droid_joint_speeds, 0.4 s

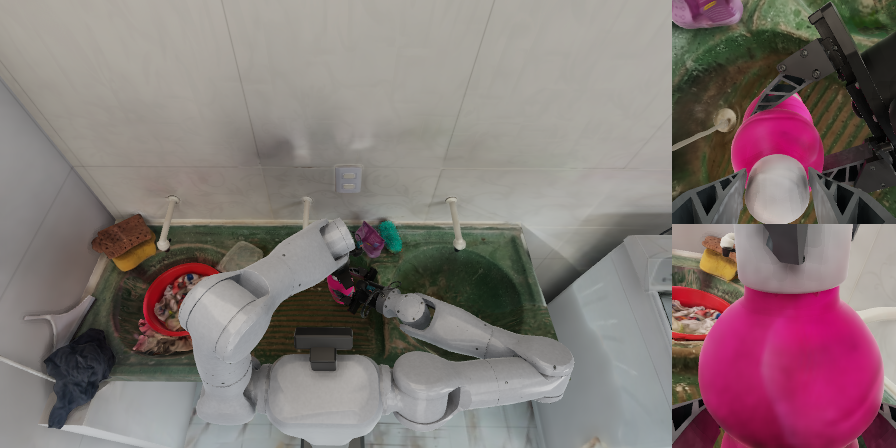R joints -33 -9 4 -138 52 3 -4, 345 -29 188, 55 78 -30, 84 -49 24, 60. L joints -83 -98 56 -112 -144 39 -24, 326 -25 268, 23 -8 -97, -87 -47 -17, 34. Camera -178 -30 1237, 57 1 -82, 1 -100 -1

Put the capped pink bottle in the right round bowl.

[0.00, 0.00, 0.00, 0.00, 0.00, 0.00, 0.00, 0.77, 0.13, 0.16, -0.13, -0.01, 1.00, -0.30, -0.37, 1.00]
